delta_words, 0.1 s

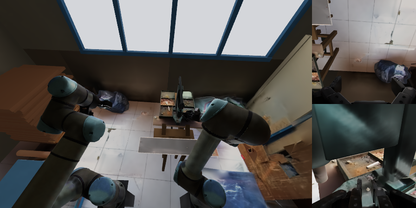R 230 849 651, -77 39 51, 55 0 83, 18. L -316 526 460, 2 88 47, -100 1 4, 87. Camera 1574, 0 74 68, 100 0 0

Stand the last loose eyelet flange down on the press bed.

R right 7 up 10 near 9 tipnear 2 ccw 1 tipright 3 close 1
